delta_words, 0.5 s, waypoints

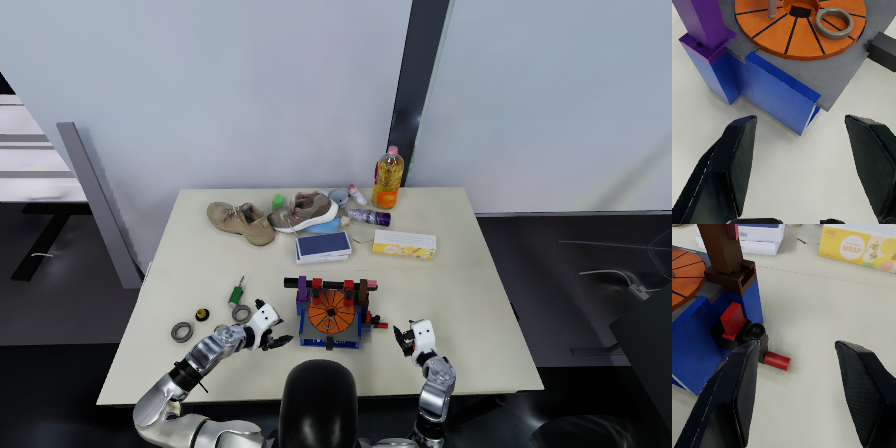R 207 862 393, -34 36 87, 93 2 36, 42. L -105 861 381, 70 57 44, 56 -5 -83, 51. Camera 987, 2 75 66, 100 -3 0

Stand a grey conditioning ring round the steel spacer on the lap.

R right 0 tipaway 0 open 1 L left 60 down 14 away 9 tipnear 3 ccw 14 tipleft 3 open 12
